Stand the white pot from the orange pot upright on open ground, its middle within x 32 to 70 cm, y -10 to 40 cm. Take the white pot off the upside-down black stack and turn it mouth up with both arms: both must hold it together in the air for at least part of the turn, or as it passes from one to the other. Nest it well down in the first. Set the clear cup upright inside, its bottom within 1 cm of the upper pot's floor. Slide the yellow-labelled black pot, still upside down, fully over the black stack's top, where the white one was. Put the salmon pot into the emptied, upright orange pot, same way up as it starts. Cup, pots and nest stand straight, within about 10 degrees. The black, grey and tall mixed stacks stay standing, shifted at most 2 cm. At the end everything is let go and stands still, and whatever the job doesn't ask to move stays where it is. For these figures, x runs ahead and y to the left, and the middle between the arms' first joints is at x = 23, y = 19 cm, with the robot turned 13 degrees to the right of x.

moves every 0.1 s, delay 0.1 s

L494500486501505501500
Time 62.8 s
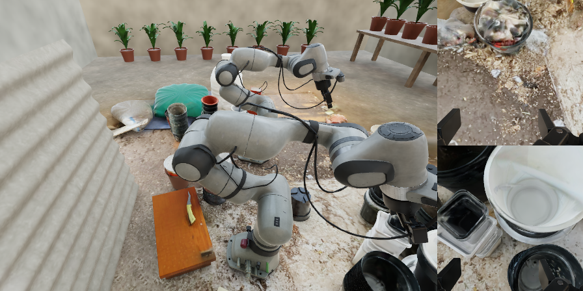C536 R630635336545589491486497401088e485586375 L660633530546589492483500402088e510586538

L488500472501509502500
L485499466500510502500
L486499470500509501500
L487500470501510501500
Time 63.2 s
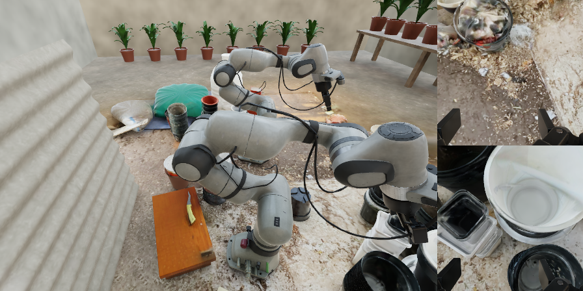C536 R630635336545589491486497401088e485586375 L655633519543590488471501404088e509588543

L487501470501510502500
L486500470501510502500
L486499469501510502500
L486499469501509501500
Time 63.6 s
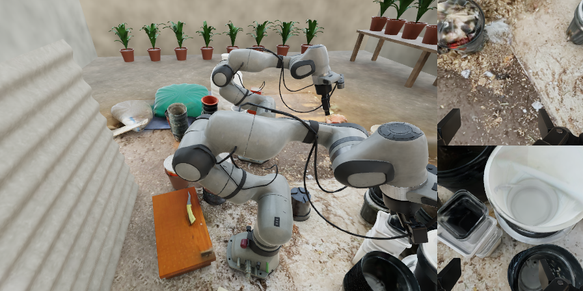C536 R630635336545589491486497401088e485586375 L650633507538591483456502410088e509589548

L486500470501509501500
L485500469502510502500
L485499470502510502500
L485499471501510502500
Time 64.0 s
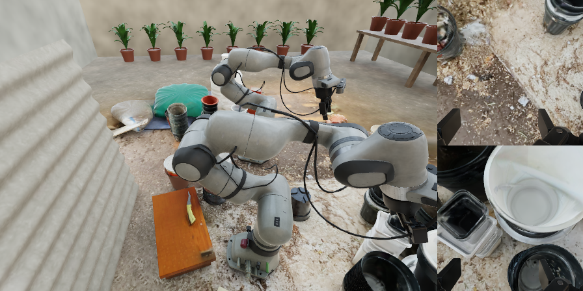C536 R630635336545589491486497401088e485586375 L643633494534592480443504418088e511589554

L483500472501510501500
L482500473501509501500
R494500509500495501500 L480499473502509501500
R489499517500490503500 L479499473502510502500
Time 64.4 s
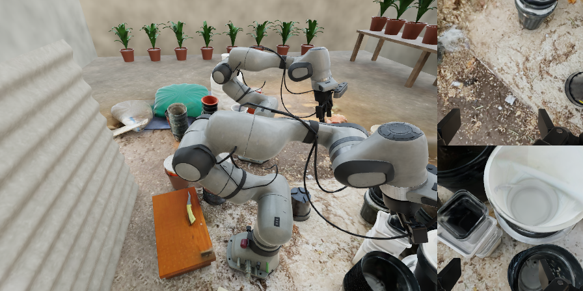C536 R630635337545589491488497401088e485587375 L636633482530593478432505427088e514588558

R486498521501490503500 L479499474502510502500
R486498520501489503500 L478500476502510501500
R486499521500488504500 L476500477502510501500
R488498518501490503500 L478500480501508501500
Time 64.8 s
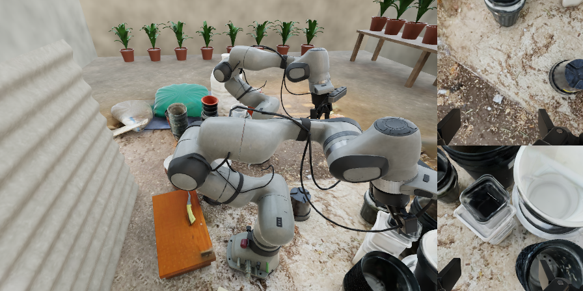C536 R625634345542591498504496400088e481591371 L626633472525594477421506439088e517587562

R486498521500489503500 L479499483501508501500
R483499525500486504500 L476500482502510501500
R480498529499484505500 L470500481502510501500
R481497528499484505500 L470499483502510501500
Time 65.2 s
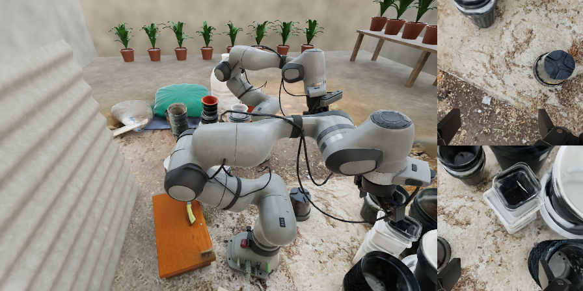C536 R618634355536593506524497403088e478595365 L616633464521595476413506451088e520587566

R482498528499485504500 L469499488502510501500
R481498528499485504500 L467499490502510500500
R480498528498485504500 L466500494502510500500
R481498528498485504500 L466500496502510500500
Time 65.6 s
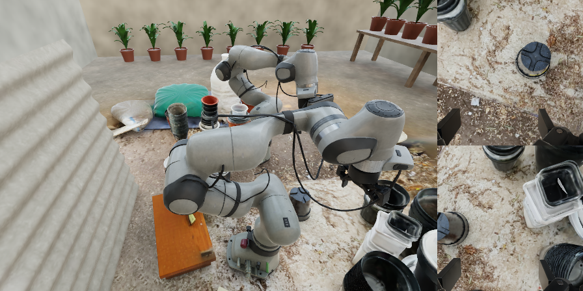C536 R611633367528595511546497411088e476597357 L602632459517596476407508465088e522588571

R482498528498485504500 L466500499502510500500
R481498527497485504500 L466499500502510500500
R481497527497485504500 L465500502502510500500
R481498528497485504500 L466500503502510500500
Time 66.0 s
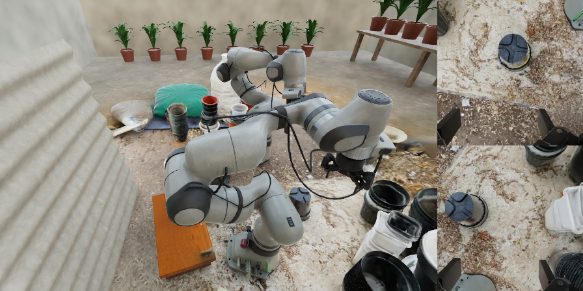C536 R603633379519597513566497425088e477598350 L588632459513596477402509480088e524592578

R482498528497484504500 L466500505502510500500
R482498528496484503500 L467499506502510500500
R482497528496485503500 L467499508502510500500
R481498527496485503500 L467500509502510500500
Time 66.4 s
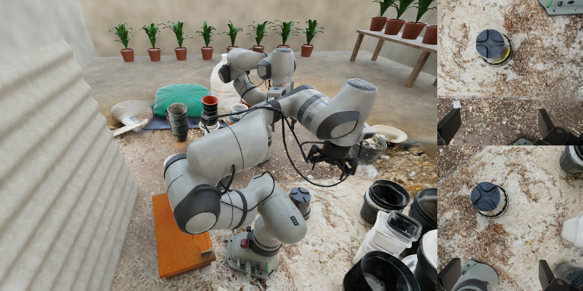C536 R595632391511599512582497443088e481596343 L573632461510597478401510496088e528596585

R480498526496485503500 L467500511502510500500
R480498525496485502500 L468500511501510499500
R478498524496485502500 L468500511501510499500
R476498523496485502500 L468500511502510499500
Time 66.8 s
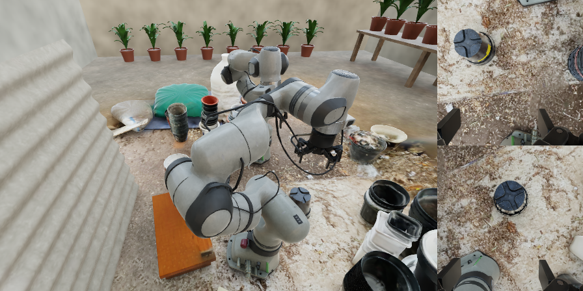C536 R586631402506600508593498464088e485593337 L560632466508597479401511512088e532600592

R475498521495485502500 L468500512502510499500
R474497520495485501500 L468499512502510499500
R473498518495484501500 L469500514502510499500
R472498517495484501500 L470500515502510499500
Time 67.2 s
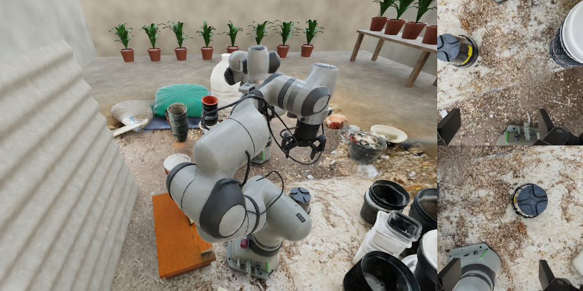C536 R576631411502600502599498487088e490590333 L546632471507598481405512528088e537604597

R470498514495485501500 L473500519502510499500
R470498514495485500500 L475500523501510499500
R469498511495485500500 L475500524501511499500
R469498511495485500500 L473500522502511499500
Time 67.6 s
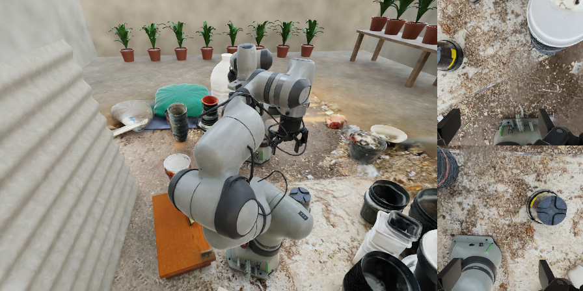C536 R563630417502600495599498512088e494588329 L535632480506598482410513543088e543607601

R469498510496485500500 L470500514502511498500
R469498510496485499500 L468499507502511498500
R469498509495485498500 L466500500502511498500
R469498509495485498500 L467500496502510499500
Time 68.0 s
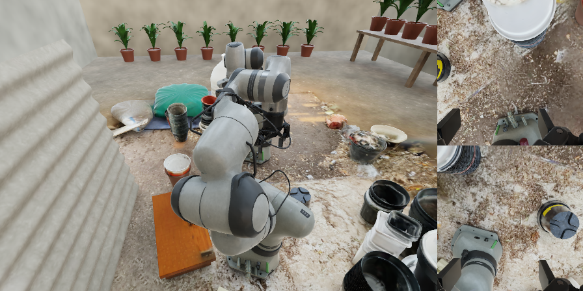C536 R550629421506599489594498535088e497587326 L522632486505598483420514558088e548607603

R469498510495485499500 L466500495501510498500
R469498509496485499500 L466500495501510498500
R469498510496485498500 L465499495501510498500
R469498509496485497500 L466500494501510499500
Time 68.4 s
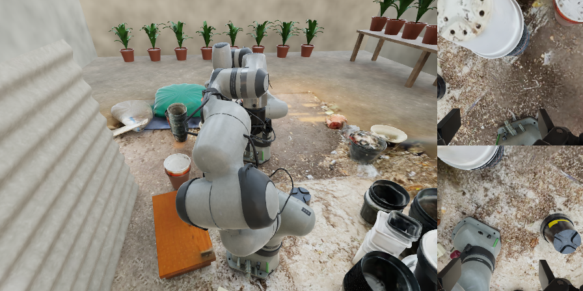C536 R537629426511598485583499556088e501584325 L508632484506599484430516570088e548601599

R469498510496485497500 L466501494501510499500
R469498510496485497500 L466502495501510498500
R469498510496485497500 L467503495501510498500
R469498509496485497500 L467504494501510498500
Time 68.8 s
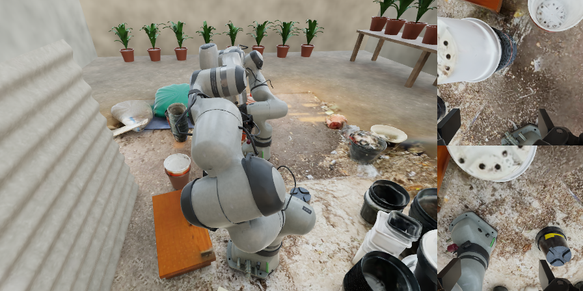C536 R523628430520597483567499574088e504581327 L494633483506599484442516580088e546594595

R470497510497485496500 L469511494501509498500
R470497510497485496500 L470517495500508498500
R469498510498484496500 L473521495500507499500
R470498510498485496500 L474522496500507499500
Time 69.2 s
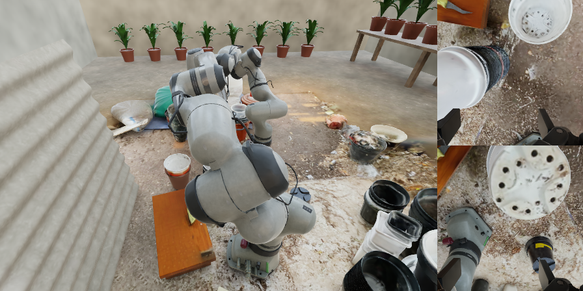C536 R510627434529595485548500588088e506578330 L481638481507598484454517587088e542590590

R470498510498485495500 L475523495501505499500
R470498511498485495500 L475523495501504499500
R483499508499492497500 L475523495500503500500
R497499503 L475523496500503500500
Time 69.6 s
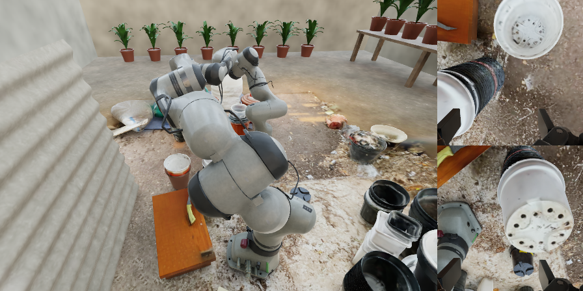C536 R497627438537592490528500596088e507575334 L471648480507598484461518590088e538589586

R503500501 L475525497
L475524496
L475524495
L475524496
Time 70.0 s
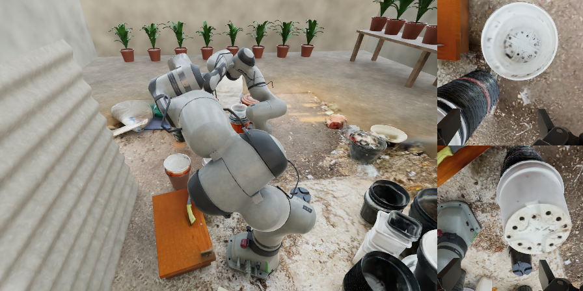C536 R497627438538592489527500596088e507575335 L461658479507598484463518591088e532589583

L477522496
L480518497
L484514498
L491508499
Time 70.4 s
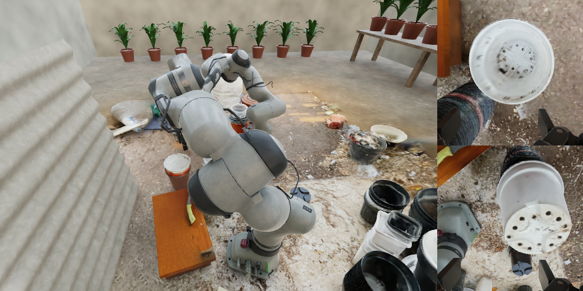C536 R497627438538592489527500596088e507575335 L453667478507598484463518591088e526591579

L493506499
L492506499
L491508499
L493507498
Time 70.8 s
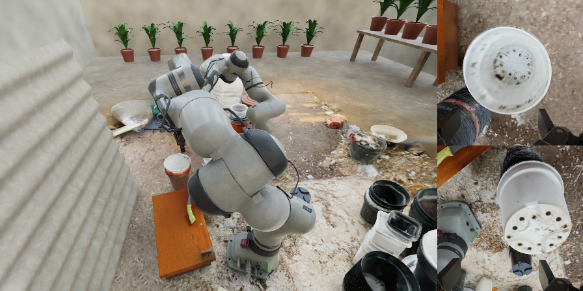C536 R497627438538592489527500596088e507575335 L450670478507598484463518591088e524592578

L494505499
L493505499
L493505499
L494505498
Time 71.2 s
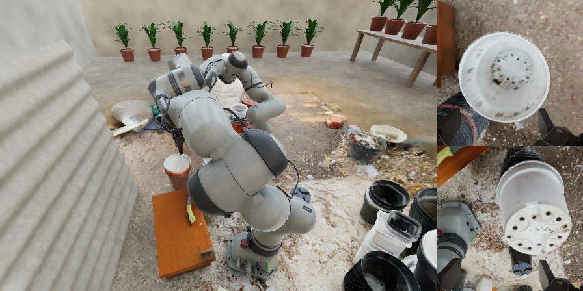C536 R497627438538592489527500596088e507575335 L447673477507598484463518591088e522592577

L497503499
L498501500
hold
hold
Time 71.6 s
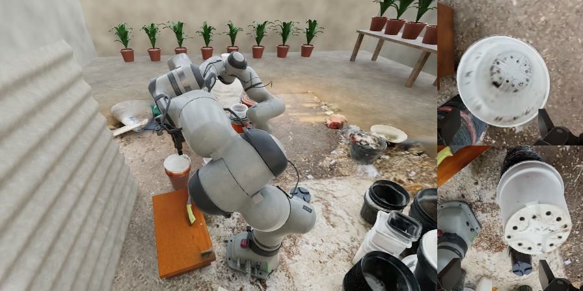C536 R497627438538592489527500596088e507575335 L446674477507598484463517591088e521593576

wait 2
R510503507 L490504510499500500460
R519507515500501501500 L481508520498500500460
R524511521501502502500 L477511525497500500460
R522510520501502502500 L480512522497500500460
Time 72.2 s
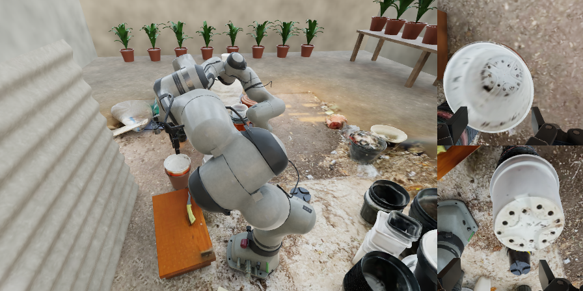C536 R502628442537592489529500596088e508574337 L441676483507598482463519591070e521595578

R515514513 L488518512498500500469
R510519508 L493523505499500500479
R505521505 L498523499500500500488
R501519502 L499517498
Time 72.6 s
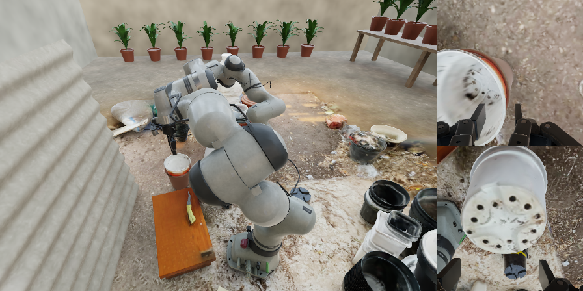C536 R508635447536593489530500595088e508573339 L437684488507598480463522590036e520599581

R499516501 L500513499
R500515501 L500514500
R500513501 L500510500
R499513501 L500503499
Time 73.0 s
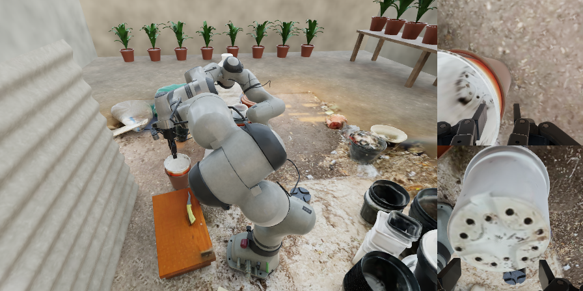C536 R508642447536593489530500595088e507573339 L437690488507598480463521590035e518601581

R499508501501501501486 L500499499500500501465
R500503501501501501486 L500499500500500500465
R500500500500500501488 L500500501500500500469
R500500500500500501488 L500500501500500500478
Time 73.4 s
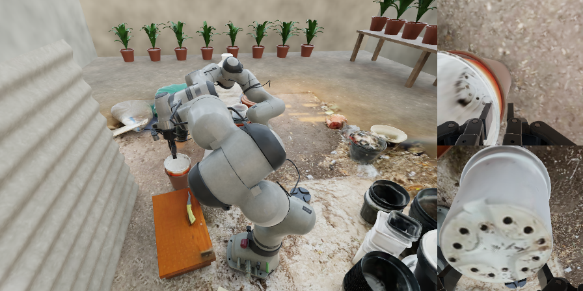C536 R508644447536593489531500595086e507573339 L436690488507598480463521590017e518602581

R500500500500500500488 L501499500500500500488
hold
hold
hold
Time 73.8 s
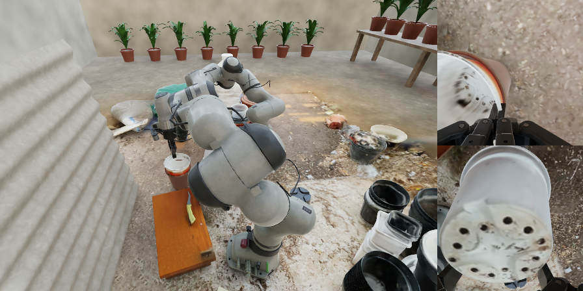C536 R508644447536593489531500595086e507573339 L436690488507598480463521590004e518601581

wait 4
R501489500 L500488500
R501477500 L500476500
R501466499 L500460501
R501464499 L500454501
R502458499 L500449501
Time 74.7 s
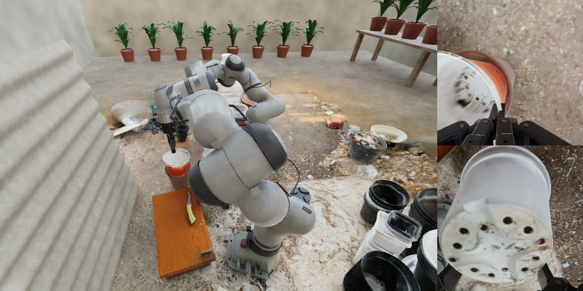C536 R508634447535593489531499595086e508573340 L437678487507598480463521591004e521598580

R502451499 L500447501
R501461499 L500468501
R500477500 L499492501
R501489501 L499507500
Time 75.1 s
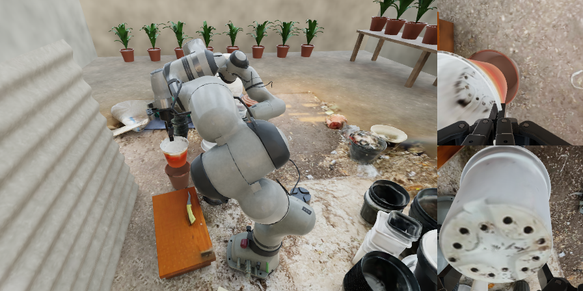C536 R509617447535593489531499595086e509571342 L437661488507598480463521591004e524592578

R501488500 L498503499
R500489500
R501492500
R501493501
